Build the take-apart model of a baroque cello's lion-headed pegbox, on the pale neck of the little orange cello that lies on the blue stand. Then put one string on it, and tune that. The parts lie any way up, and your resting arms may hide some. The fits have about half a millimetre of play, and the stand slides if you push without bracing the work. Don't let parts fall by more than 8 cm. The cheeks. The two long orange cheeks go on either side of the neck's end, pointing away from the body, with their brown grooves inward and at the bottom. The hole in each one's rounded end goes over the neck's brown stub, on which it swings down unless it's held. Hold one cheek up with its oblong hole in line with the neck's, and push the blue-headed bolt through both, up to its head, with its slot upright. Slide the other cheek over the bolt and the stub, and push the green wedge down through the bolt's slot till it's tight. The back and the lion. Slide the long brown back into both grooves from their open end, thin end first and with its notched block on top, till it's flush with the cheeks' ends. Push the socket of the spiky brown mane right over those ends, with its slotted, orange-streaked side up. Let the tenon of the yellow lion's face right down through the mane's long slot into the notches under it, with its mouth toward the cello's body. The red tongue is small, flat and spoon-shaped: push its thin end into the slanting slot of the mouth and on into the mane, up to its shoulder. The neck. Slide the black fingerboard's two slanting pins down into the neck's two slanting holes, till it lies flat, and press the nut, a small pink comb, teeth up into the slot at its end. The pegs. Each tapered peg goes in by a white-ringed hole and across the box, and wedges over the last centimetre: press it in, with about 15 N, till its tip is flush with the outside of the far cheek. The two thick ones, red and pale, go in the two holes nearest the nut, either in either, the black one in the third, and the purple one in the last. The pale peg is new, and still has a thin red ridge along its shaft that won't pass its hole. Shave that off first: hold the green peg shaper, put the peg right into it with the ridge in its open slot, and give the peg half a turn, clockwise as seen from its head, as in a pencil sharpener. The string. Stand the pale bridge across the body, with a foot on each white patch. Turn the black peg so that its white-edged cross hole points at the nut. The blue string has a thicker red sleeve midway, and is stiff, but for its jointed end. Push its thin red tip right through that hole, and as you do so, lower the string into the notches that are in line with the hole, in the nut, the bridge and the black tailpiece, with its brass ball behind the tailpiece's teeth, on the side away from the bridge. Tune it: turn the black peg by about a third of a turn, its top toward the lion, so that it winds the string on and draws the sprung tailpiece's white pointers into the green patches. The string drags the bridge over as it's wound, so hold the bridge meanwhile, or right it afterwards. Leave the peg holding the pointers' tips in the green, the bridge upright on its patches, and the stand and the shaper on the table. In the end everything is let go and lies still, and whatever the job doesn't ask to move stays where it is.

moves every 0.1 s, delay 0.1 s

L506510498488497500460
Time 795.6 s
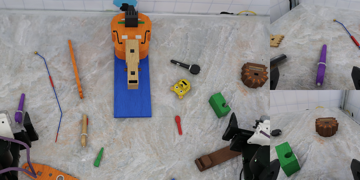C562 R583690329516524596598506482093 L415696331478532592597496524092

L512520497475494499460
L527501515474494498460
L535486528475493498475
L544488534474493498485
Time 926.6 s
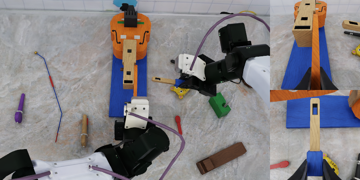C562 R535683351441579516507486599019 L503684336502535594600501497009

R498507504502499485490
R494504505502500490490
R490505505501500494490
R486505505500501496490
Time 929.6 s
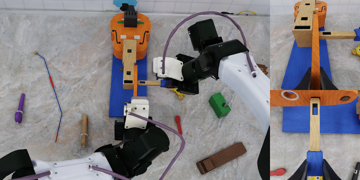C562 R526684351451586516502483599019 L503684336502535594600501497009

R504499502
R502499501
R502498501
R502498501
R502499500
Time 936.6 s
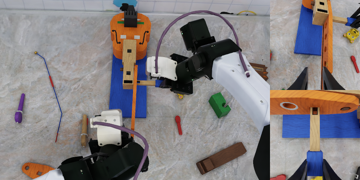C562 R522684351452586515503484599019 L491679320517560578597474499018

L497550536468511479482
L499552541472510481482
L506553537480508487495
L512543534489507490500
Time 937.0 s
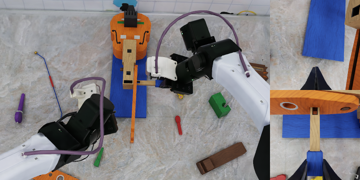C562 R522684351452586515503484599019 L482696336527578556590459513000

L517532522495506493500
L516526515498505496500
L512517510499504498500
L509512507500504498500
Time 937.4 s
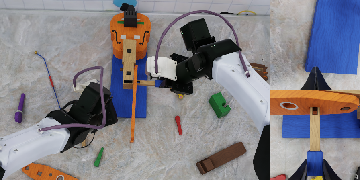C562 R522684351452586515503484599019 L485702340530579553590458513000

L508508506500503498500
L507508505500503499500
L506509504500503499500
L506509503499503499500
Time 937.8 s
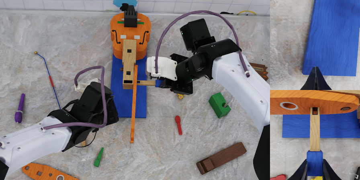C562 R522684351452586515503484599019 L486703341531579553589457512000

L504509502
L502505501
L502501502
L502499501
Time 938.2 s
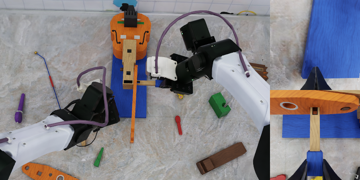C562 R522684351452586515503484599019 L486705341533579552589456511000

hold
hold
L499501499
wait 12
L500504500
L500506500501500500500
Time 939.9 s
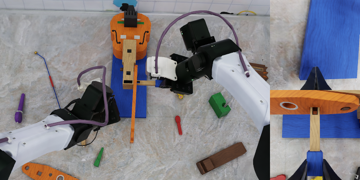C562 R521684351451586516502483599019 L487705341533579552589456510000

L499509499
R504500500 L499509498500500500500
R505500500 L493517490495500503500
R505499500 L488527480491500506500
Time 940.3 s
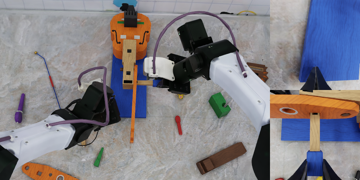C562 R520684351451586516502483598019 L487706342533579552589456510000

R503498499500500501490 L477542464483501512500
R500497499 L466556449476501516500
R494495499500499503490 L453570429467501522500
R489493499501499504490 L440584410459501528500
R484493499501499504490 L431591398454501531500
R480493499501499504490 L423597386449501534500
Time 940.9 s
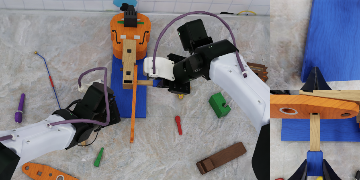C562 R519684352451586516501482598019 L487706341532580551590457511000

R476493499500499504490 L425594389451501533500
R473493499500499503490 L427591392452501532500
R470493499500499503490 L427591392452501532500
R466493499501499504490 L427591392452501532500
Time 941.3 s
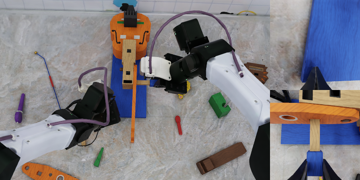C562 R516684352452586516501483599019 L487706341532580551590457511000

R466493499501499504490 L427591392452501532500
R467493499501499505490 L427591392452501532500
R470493499501498505490 L427591392452501532500
R473493499501498505490 L427591392452501532500
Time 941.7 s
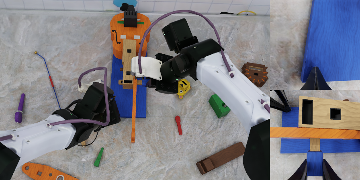C562 R511684352452586516501483598019 L487706341532580551590457511000

R478493499501498505490 L427591392452501532500
R479493499501498505490 L427591392452501532500
R473489498502496508490 L427591392452501532500
R468485497503494510490 L427591392452501532500
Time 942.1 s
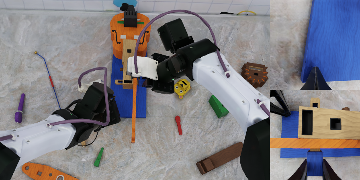C562 R509684352451586516501483598019 L487706341532580551590457511000

R470486497503495510490 L427591392452501532500
R472487498502495509490 L427591392452501532500
R487493500501499504490 L427591392452501532500
R501499502500502499490 L427591392452501532500
R500499502 L427591392452501532500
R499499502 L427591392452501532500
R499499502 L427591392452501532500
R499499502 L427591392452501532500
R499499502 L427591392452501532500
R499499502 L427591392452501532500
R499499502 L427591392452501532500
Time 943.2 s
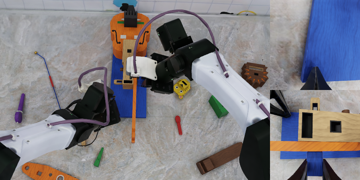C562 R509684352451586516501483599019 L487706341532580551590457511000

L427591392452501532500
L427591392452501532500
L427591392452501532500
L427591392452501532500
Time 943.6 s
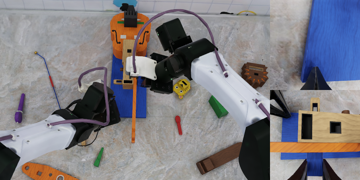C562 R509684352452586516502483599019 L487706341532580551590457511000

L427591392452501532500
L427591392452501532500
L427591392452501532500
R499499500 L453567430469500521500
R498499499 L478542467486500510500
R498499499 L489520485494500504500
L500501500502500499500
R498499500500499500514 L497493493499501501500
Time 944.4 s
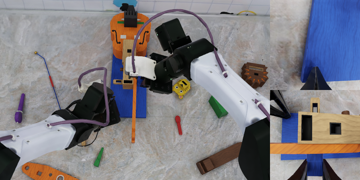C562 R508684352452586516503483599019 L487706341533579552589456510000

R498499500500499500509 L495484485496502503500
R498499500500499500507 L484473478496502505500
R502500498 L474462473496502506500
R513491493498500499500 L468454473498503505500
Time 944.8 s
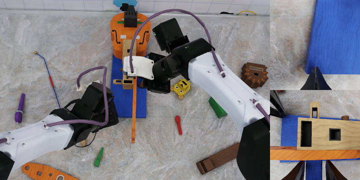C562 R507684352451586516502483598027 L483700337530582549591460510000

R522482488496500498500 L463456472499502505500
R526467487497501500500 L467467475499502504500
R529450488499502502500 L475476478499502503500
R512440477502505509539 L484489484498502502500
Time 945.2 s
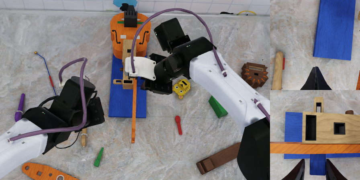C562 R511680351453587515505485599036 L475687333529581551592461509000

R491437463503506515539 L491497489498501501500
R475449442501507519521 L495499491
R465463432499508522500 L497498493
R462477429498509524500 L497497493
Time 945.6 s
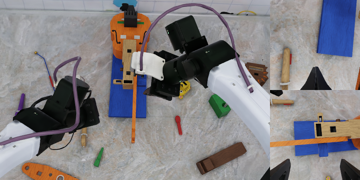C562 R507668337445581521512483598065 L474687333529582550592462509000

R464482434498510525500 L497497494
R465488440500511527500 L497497494
R464492445502512527500 L497497494
R463501451502513526500 L497497494
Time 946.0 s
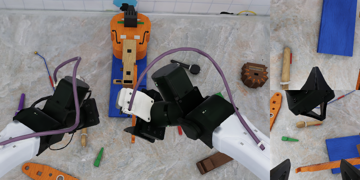C562 R495671309431569521522491597065 L474686332529582550592462509000

R461504457503513526500 L497499495
R460510464503513526500 L498502496
R459514468503513526500 L498504498
R460518474502511524500 L499503499
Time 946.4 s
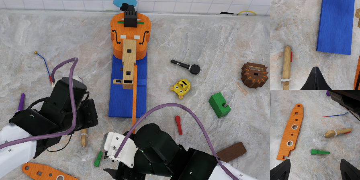C562 R482683291422558524527497596065 L473686331529582550592462509000

R460527477501510520500
R468529483500509515500
R474525486501507513500
R483516493501506509500
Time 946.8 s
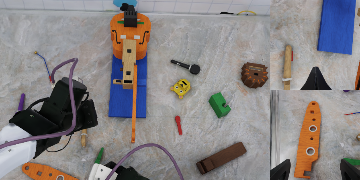C562 R472699281420554525530501595065 L473686331529582550592462509000

R490513495501504506500
R496504500502503505500
R499498503502503504500
R501494504502503504500
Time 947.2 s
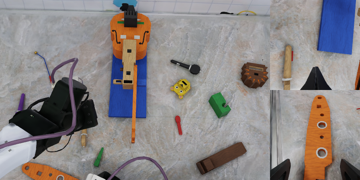C562 R470703280419553525531502595065 L473686331529582550592462509000

R502494504502502503500
R503495503502502503500
R503496503502502502500
R503497503
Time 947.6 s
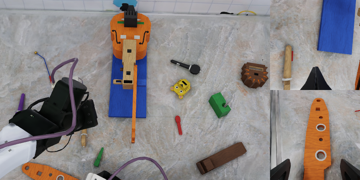C562 R470702280419551527532502595065 L473686331529582550592462509000

R502498502
R502497501
R501498500
R500498500
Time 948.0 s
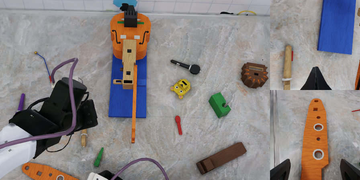C562 R471702281419551528533501594065 L473686331529582550592462509000

R500497500
R499497500
R499497500
R499497500
R499497500
R499497500
R499497500
R500497500
R500498500
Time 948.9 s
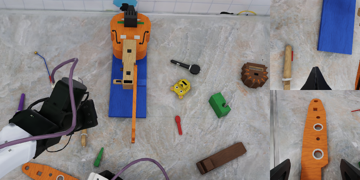C562 R471701281419551528533501594065 L473686331529582550592462509000

hold
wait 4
R491506502500500500500
R482510505501501501500
R475514509
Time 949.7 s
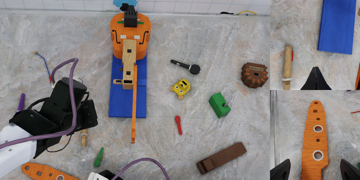C562 R469702281418550528533501594065 L473686331529582549592462509000

R471517512501502500500
R476514511
R480510510
R484510509
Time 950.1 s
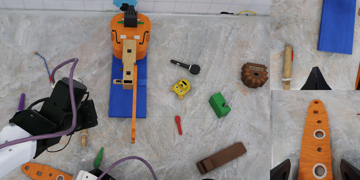C562 R463705283419551529534501594065 L473686331529582549592462509000

R486511509
R489509507
R492507506
R494505505
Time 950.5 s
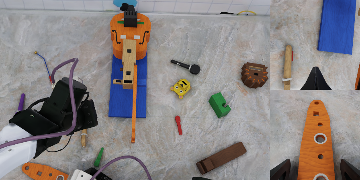C562 R461707284419551529534501594065 L473686331529582549592462509000

R494505505
R495505505
R495506505
R496505504
R498503502
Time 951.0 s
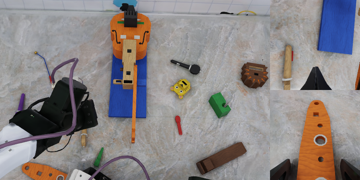C562 R459708284419550529534501594065 L473686331529582549592462509000

hold
hold
hold
hold
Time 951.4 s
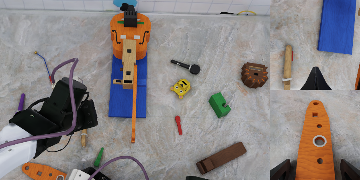C562 R459708285419550530535500594065 L473686331529582549592462509000

R500501500500500500460
R500500500500500500460
R500501500500500500460
R500501500499500499460
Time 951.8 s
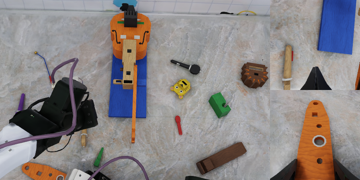C562 R459708285419550530535500594045 L473686331529582549592462509000

R500501500499500499460
R500501499500500499460
hold
R501502499
R504493500499500497490
R507484499498500495490
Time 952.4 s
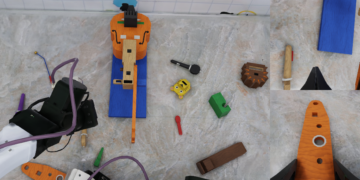C562 R459708285419550530535500594045 L473686331529582549592462509000

R504470499499500497490
R502459499500500501490
R499464500
R499474500
